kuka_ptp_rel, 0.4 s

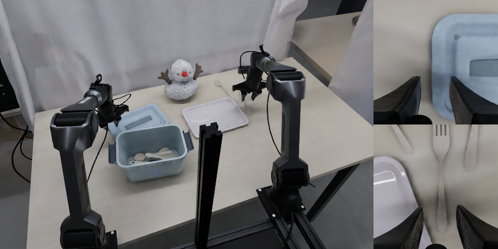R joints -13 128 -100 1 59 -2, 466 -406 64, 14 -3 -99, -18 -98 0, 38. L joints -15 124 -94 7 52 -32, 465 206 70, 24 4 -97, 26 -97 2, 34. Camera -323 118 838, 66 -20 -72, -29 -96 0

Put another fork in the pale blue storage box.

R: PTP_REL {A1 -0.38, A2 1.65, A3 3.68, A4 0.10, A5 -5.39, A6 -0.52}
R: GRIP(38.9)
L: GRIP(35.1)
